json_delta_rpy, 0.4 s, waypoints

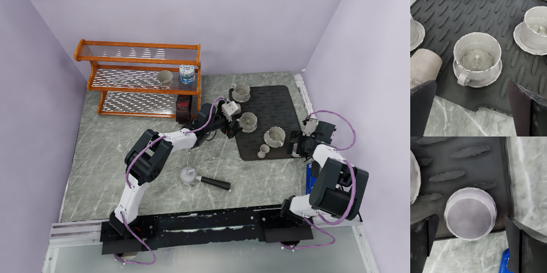R 281 -423 27, 55 -9 -83, -18 -98 -1, 81. L 411 -153 90, 40 -88 -25, -91 -41 0, 86. Camera -100 17 957, 45 -3 -89, -7 -100 0

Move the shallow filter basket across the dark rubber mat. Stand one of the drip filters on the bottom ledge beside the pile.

{"right": {"position": {"x": -0.6, "y": -0.7, "z": -0.2}, "rotation": {"roll": -0.3, "pitch": 0.2, "yaw": 0.2}, "grip": 0.91}, "left": {"position": {"x": -4.4, "y": -4.3, "z": -3.1}, "rotation": {"roll": 0.7, "pitch": 0.5, "yaw": -0.6}}}
